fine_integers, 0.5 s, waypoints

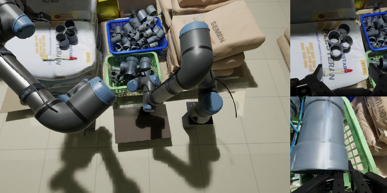R 303 -91 157, 58 -40 -71, -12 -91 41, 11. L 382 481 626, 49 0 -87, -1 -100 0, 88. Camera -282 -25 1256, 36 -2 -93, -2 -100 1
30275,-9121,15699,25621,262,8607,1090,38150,48098,62566,30361,-185,8007,8760

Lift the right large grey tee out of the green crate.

30266,-9082,17128,25674,246,8604,3,38150,48098,62566,30361,-185,8007,8760
